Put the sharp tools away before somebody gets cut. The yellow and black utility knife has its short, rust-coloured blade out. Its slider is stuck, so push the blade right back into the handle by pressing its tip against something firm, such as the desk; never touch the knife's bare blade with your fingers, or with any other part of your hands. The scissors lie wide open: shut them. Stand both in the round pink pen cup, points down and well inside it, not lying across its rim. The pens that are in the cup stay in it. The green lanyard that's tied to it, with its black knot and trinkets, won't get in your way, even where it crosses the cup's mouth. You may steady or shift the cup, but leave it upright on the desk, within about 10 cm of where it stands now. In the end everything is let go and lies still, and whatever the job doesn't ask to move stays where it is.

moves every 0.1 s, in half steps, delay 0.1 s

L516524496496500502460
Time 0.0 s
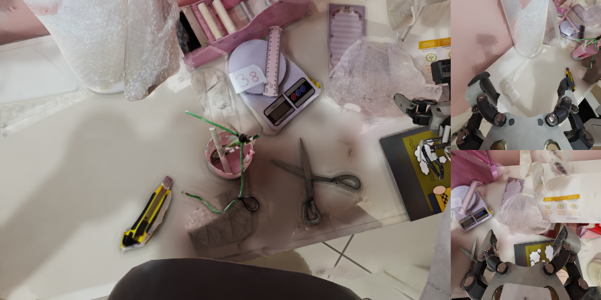C577 R595714331488559579599499516121e579701211 L394675305540558570586501450120e380681194

L529550493494498503460
L543564489492500501466e506492459
L545564487492500503486e498484458
L542568483488500505495
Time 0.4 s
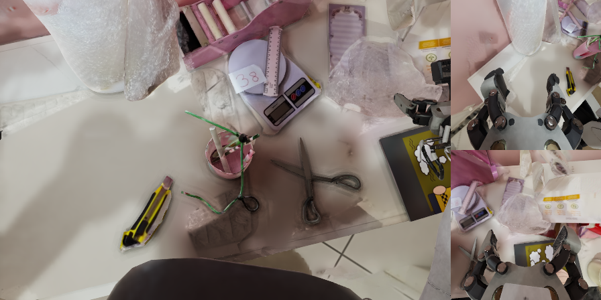C577 R595714331488559579599499516121e579701211 L400683304538561569587501451078e382681191

L533546486492500501500
L533544488494500501500
L537552486492498503500e508498479
L546562483490500503500e508498477
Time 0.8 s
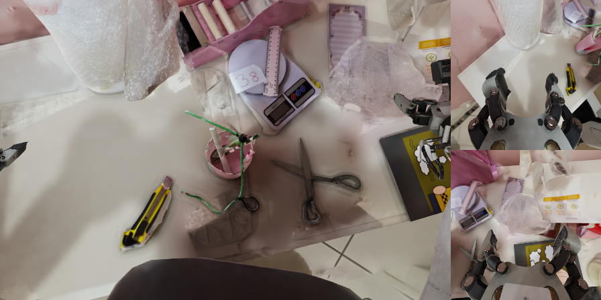C577 R595714331488559579599499516121e579701211 L406694302536566567588500452075e384681186

L533544486494500503500
L535542484494500501500
L540550482492498503500
L548560477488500503500
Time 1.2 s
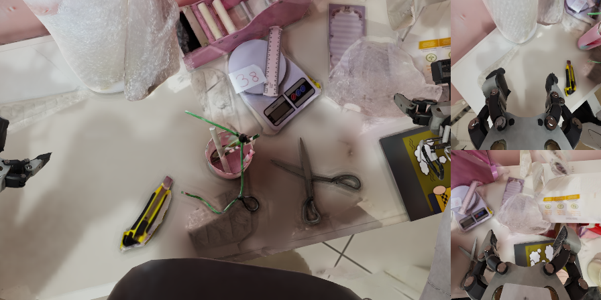C577 R595714331488559579599499516121e579701211 L412704299533570564589501454075e386682183

L537540484492500501500
L534538482494500503500
L540548478492498503500
L551556470488500503500
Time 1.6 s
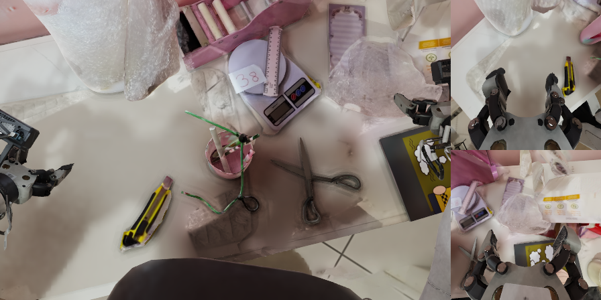C577 R595714331488559579599499516121e579701211 L419713296530574560589501455075e388683181

L538538480492500501500
L538534478492500501500
L541542471490498505500
L553550464488498503500
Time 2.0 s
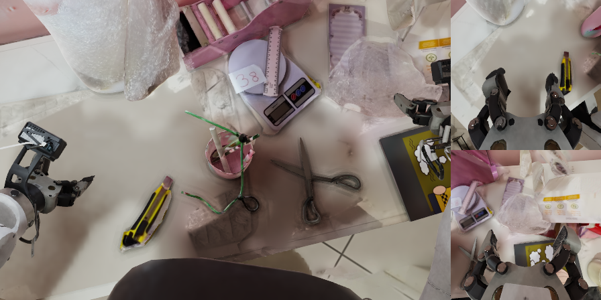C577 R595714331488559579599499516121e579701211 L426722291527578556590501456075e391684180

L539534474492500501500
L537532472
L541536466496500500500
L553544454494500501500
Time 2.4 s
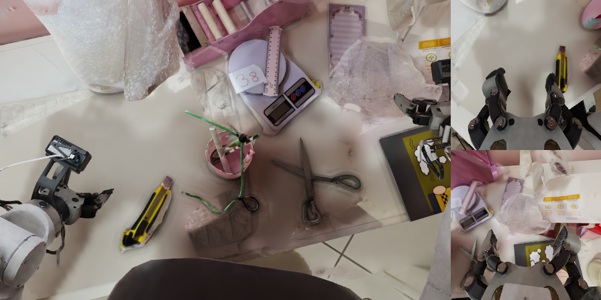C577 R595714331488559579599499516121e579701211 L434729286525581553590501457075e394685177

L539528468
L540524462
L542526455
L549530447
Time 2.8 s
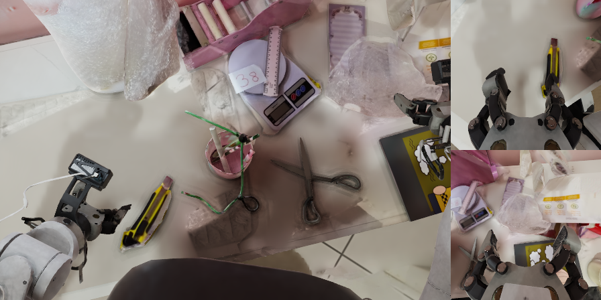C577 R595714331488559579599499516121e579701211 L442735279524582552590501457075e397684173

L536522460
L530512465
L527508467
L527508467
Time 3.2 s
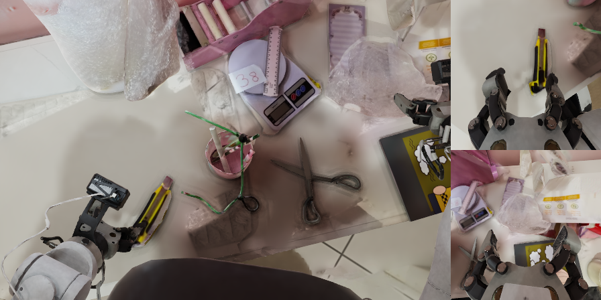C577 R595714331488559579599499516121e579701211 L448739271524582552590501457075e399681167

L519506474
L516504478
L514504482
L512502485
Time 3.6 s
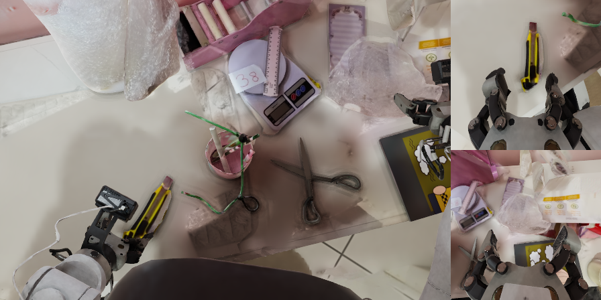C577 R595714331488559579599499516121e579701211 L452740267524582552590500457075e400679164

L509502489
L509502491
L507502491
L509502489
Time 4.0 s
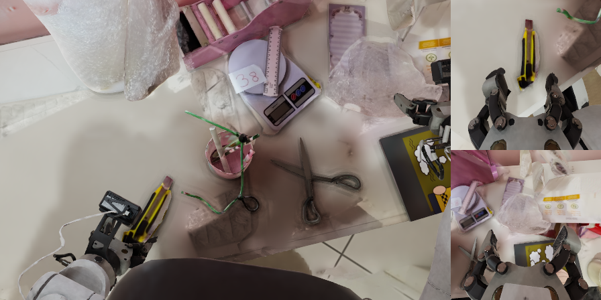C577 R595714331488559579599499516121e579701211 L453740265525582552590500457075e400678163

L507502489
L505500493
hold
hold
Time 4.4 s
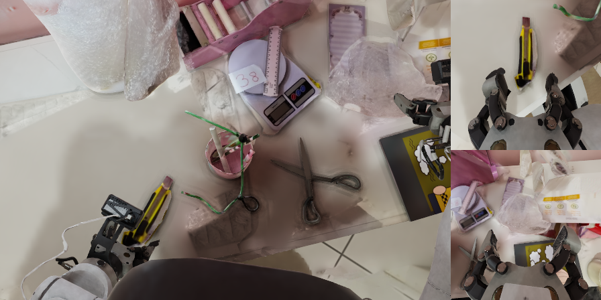C577 R595714331488559579599499516121e579701211 L454741263525582552590500457075e401677162

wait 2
L499514492
L498528484500502500500
L496540484
L497542492
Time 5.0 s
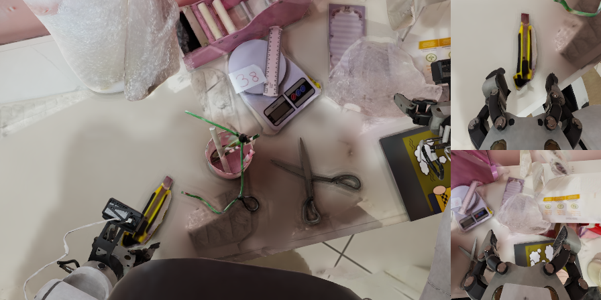C577 R595714331488559579599499516121e579701211 L454744262525582552590500456075e401677161

L500536498
L500526500
L500514500500500498460
L500504500500500500460
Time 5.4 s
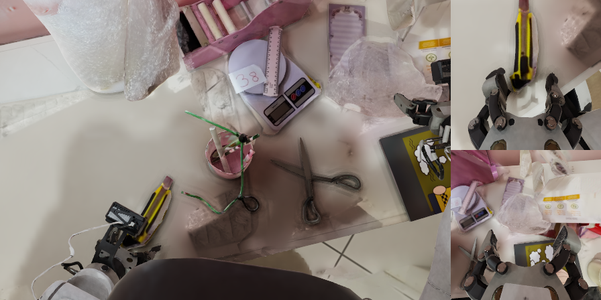C577 R595714331488559579599499516121e579701211 L454750261525582551590500456069e401677161

L500500502500500500460
L500500502500500500460
L500500502500500500468
L500500502500500500479
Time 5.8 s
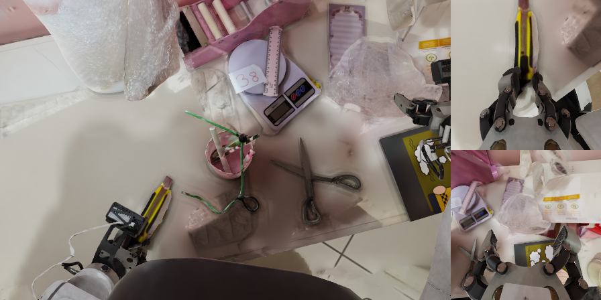C577 R595714331488559579599499516121e579701211 L454750261525582551590500456022e401677161

L500500502500500500479
L500500500500500500479
L502478502500502496490
L504458504501502492490
L505452510506504479490
L507458509507508467490
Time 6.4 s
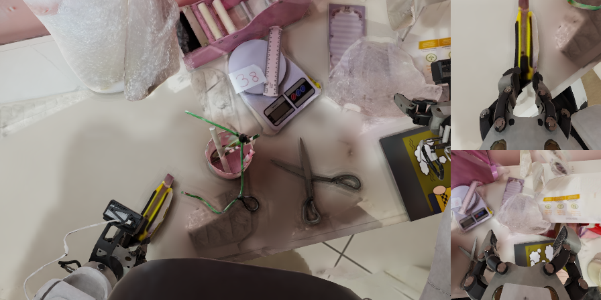C577 R595714331488559579599499516121e579701211 L455745262531580551589494455022e399676161

L501464512507510467490
L501466514509508467490
L506466515509508467490
L508468515506510465490
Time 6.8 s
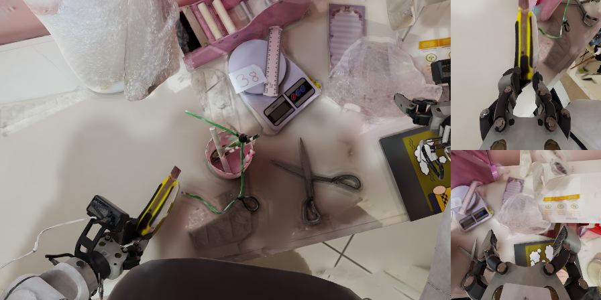C577 R595714331488559579599499516121e579701211 L458736264555566552581474448022e395672161

L512468521506510465490
L513468527509508467490
L517466528508508465490
L519466528506508465490
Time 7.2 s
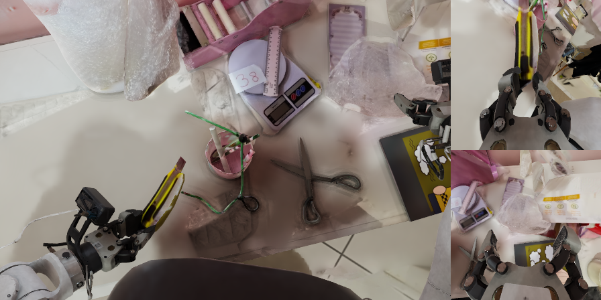C577 R595714331488559579599499516121e579701211 L462729268573546550568456441022e392674165

L523466532508510465490
L530464533508510463490
L525470531507508467490
L523474530505508473490
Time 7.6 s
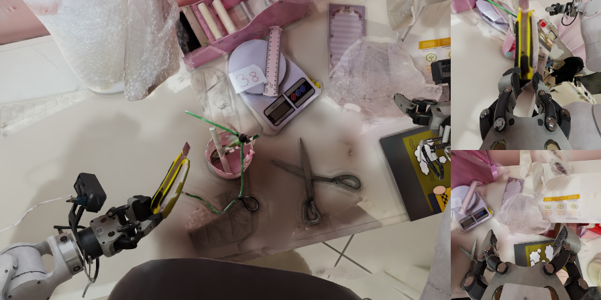C577 R595714331488559579599499516121e579701211 L468721273586522547550443434022e392680172

L514486519502504486490
L505496508e491502513
Le490496505
hold
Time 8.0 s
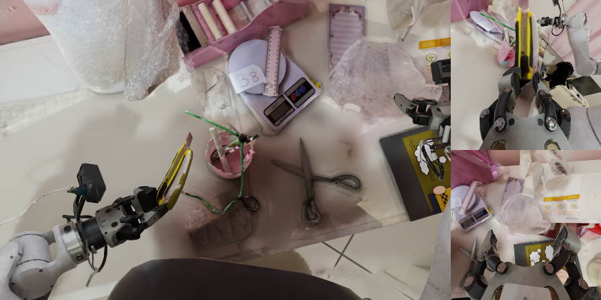C577 R595714331488559579599499516121e579701211 L470719276588513545543440432022e392683177

hold
hold
L500500500472496485490
L500500500443492470490
L502504496424490462490
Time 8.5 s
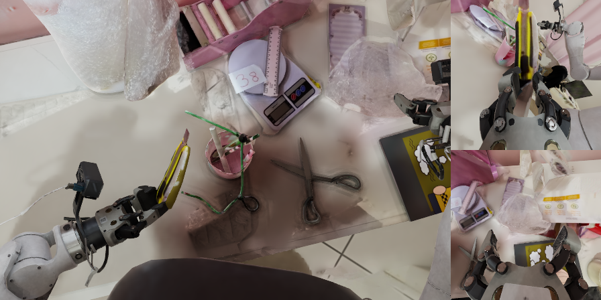C577 R595714331488559579599499516121e579701211 L470718277588512546539427443022e390682178

L502502496415490459490
L503502494411490455490
L504500496411490455490
L504502496413490455490
